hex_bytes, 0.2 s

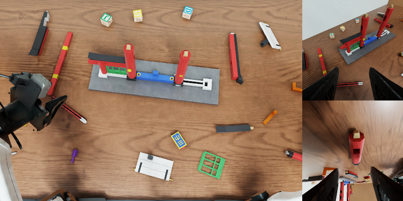R 490 830 125, -47 87 17, -33 0 -94, 53. L -230 664 255, 55 49 67, 76 3 -65, 54. Camera 885, 1 94 33, 100 -1 0

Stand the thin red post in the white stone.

8008008008008008006AA80590E8C677A7EC85B692
